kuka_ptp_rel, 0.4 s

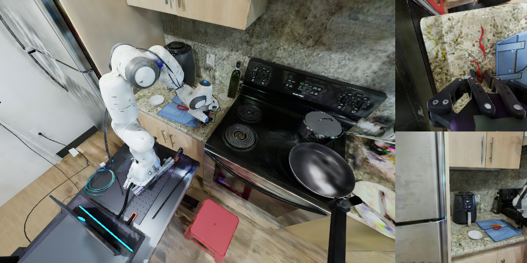R joints -14 6 -11 -145 1 152 -14, 413 -200 18, -1 -1 -100, 24 97 -1, 26. Camera -260 -488 881, 54 27 -80, 44 -90 -1

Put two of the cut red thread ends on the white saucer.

PTP_REL {A1 -0.10, A2 0.03, A3 0.09, A4 0.06, A5 0.00, A6 -0.03, A7 0.01}
